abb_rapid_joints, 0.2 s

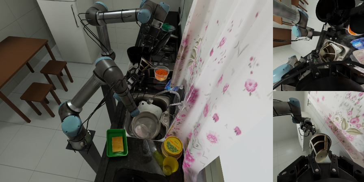R joints 130 -38 113 -278 -75 217, 363 249 335, 53 76 38, 82 -33 -47, 59. L joints 85 -92 82 -61 -113 67, 388 306 489, -32 -36 -87, 86 28 -43, 53. Camera 470 -701 1150, -10 65 -75, 99 15 0
T_ROB_R: MoveAbsJ [129.5,-38.2,113.0,-278.0,-75.1,217.0], vmax, fine, tool0;
T_ROB_R: g_MoveTo 58.7;
T_ROB_L: MoveAbsJ [85.2,-92.0,81.8,-61.2,-113.1,67.4], vmax, fine, tool0;
T_ROB_L: g_MoveTo 52.6;

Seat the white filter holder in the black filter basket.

T_ROB_R: MoveAbsJ [130.4,-36.6,111.3,-280.7,-77.4,224.7], vmax, fine, tool0;
T_ROB_R: g_MoveTo 19.0;
T_ROB_L: MoveAbsJ [83.3,-94.7,88.7,-66.4,-113.4,65.8], vmax, fine, tool0;
T_ROB_L: g_MoveTo 52.2;
